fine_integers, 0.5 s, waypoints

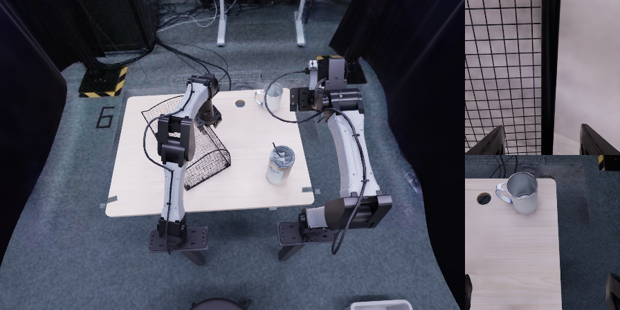R 347 -227 327, 70 0 -72, 1 -100 0, 97. L 426 114 80, -2 1 -100, 51 -86 -2, 54. Camera -196 25 949, 49 0 -87, -5 -100 -2
34748,-22671,32733,29098,117,11836,9711,42619,11402,7965,-30187,-8248,296,5358

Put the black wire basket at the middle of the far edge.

34753,-22672,32745,29120,129,11820,9806,42333,12424,19743,-31009,-8329,-1938,5444
